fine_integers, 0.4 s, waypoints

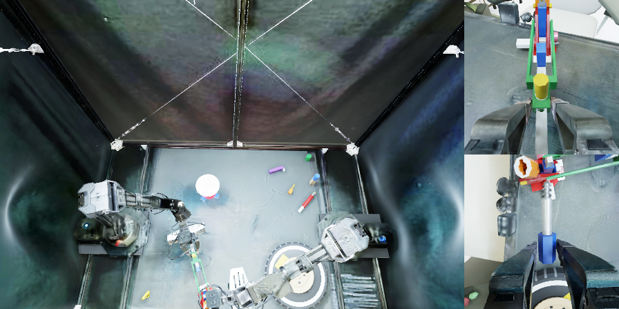R -232 1 185, -4 25 -97, 99 16 0, 20. L -88 161 67, -75 -29 -59, -35 94 -2, 19. Camera -213 27 1238, 44 -1 -90, 1 -100 2
-23219,74,18508,-19057,-22311,-2455,1999,-8821,16114,6689,3843,-21754,2161,1920

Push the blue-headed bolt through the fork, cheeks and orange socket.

-23225,86,18519,-19064,-22298,-2465,0,-9290,16234,6547,3871,-21747,2143,0
